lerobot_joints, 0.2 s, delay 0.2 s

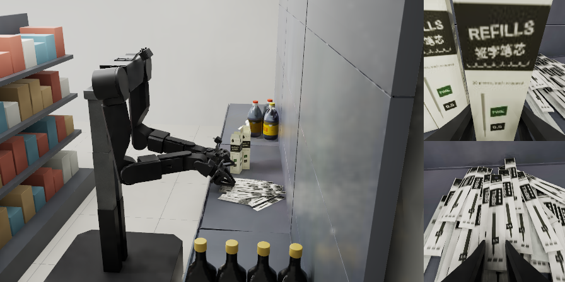R joints -8 0 30 -83 -4 -34 31, 476 -87 32, 85 -6 -52, -8 -100 -1, 24. L joints 0 -1 -11 81 1 -4 4, 471 103 55, 96 -25 -9, -25 -97 0, 46. Camera 558 -1766 840, -10 93 -34, 99 10 0
{"right_j1.pos": -7.7, "right_j2.pos": 0.1, "right_j3.pos": 29.6, "right_j4.pos": -83.1, "right_j5.pos": -4.4, "right_j6.pos": -33.7, "right_j7.pos": 30.5, "right_grip.pos": 24, "left_j1.pos": 0.1, "left_j2.pos": -1.3, "left_j3.pos": -10.7, "left_j4.pos": 81.1, "left_j5.pos": 0.8, "left_j6.pos": -4.1, "left_j7.pos": 4.1, "left_grip.pos": 46}

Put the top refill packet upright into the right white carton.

{"right_j1.pos": -7.8, "right_j2.pos": 0.8, "right_j3.pos": 30.0, "right_j4.pos": -86.7, "right_j5.pos": -2.4, "right_j6.pos": -33.7, "right_j7.pos": 35.2, "right_grip.pos": 19, "left_j1.pos": -3.0, "left_j2.pos": -2.8, "left_j3.pos": -11.3, "left_j4.pos": 86.9, "left_j5.pos": -0.3, "left_j6.pos": -4.5, "left_j7.pos": 1.0, "left_grip.pos": 42}
